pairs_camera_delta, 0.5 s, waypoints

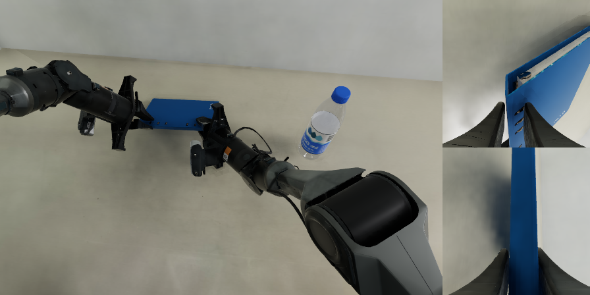R -47 -55 678, -55 -48 69, 1 -82 -57, 18. L -177 -59 651, 46 23 86, 8 -97 22, 15. Camera 622, 0 -50 -86

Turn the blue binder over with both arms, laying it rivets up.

R: position x=+1 y=+1 z=+2 rotation rx=-1.0 ry=+0.3 rz=+1.0 grip=-18 | L: position x=+0 y=+2 z=+0 rotation rx=-0.6 ry=+0.0 rz=-0.2 grip=+30
